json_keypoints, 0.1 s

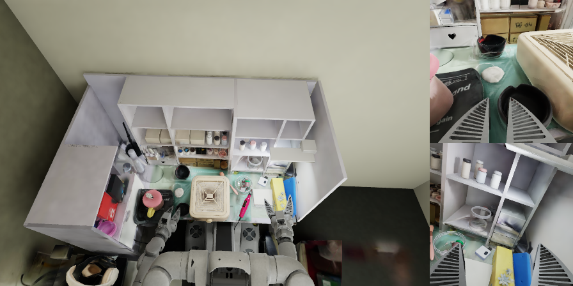R 357 -272 260, 93 -4 -38, 8 -95 31, 119. L 354 294 35, 81 -15 -57, -19 -98 0, 30. Camera -87 41 1482, 54 2 -84, 3 -100 0
{"right": {"points": [245.7, -267.5, 305.5, 350.9, -206.3, 239.2, 362.7, -337.9, 281.6]}, "left": {"points": [256.9, 312.2, 103.3, 349.5, 269.2, 35.5, 358.7, 318.2, 35.4]}}

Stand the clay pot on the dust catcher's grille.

{"right": {"points": [245.7, -267.5, 305.5, 350.9, -206.4, 239.2, 362.7, -337.8, 281.6]}, "left": {"points": [261.4, 311.0, 97.9, 354.6, 269.0, 30.5, 363.6, 316.2, 30.7]}}
